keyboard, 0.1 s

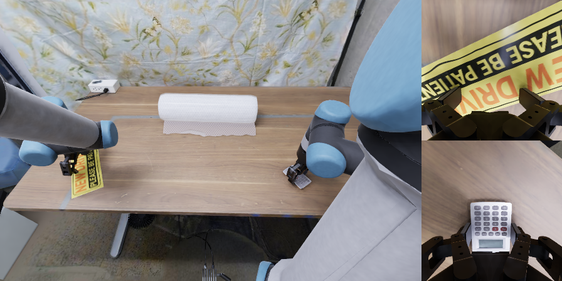R 300 607 381, 0 100 -1, -84 -1 -54, 52. L -521 623 454, -20 98 2, 3 3 -100, 85. Camera 627, -1 74 67, 100 2 0

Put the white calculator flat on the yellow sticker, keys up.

R> r2 x22 L> d11 s1
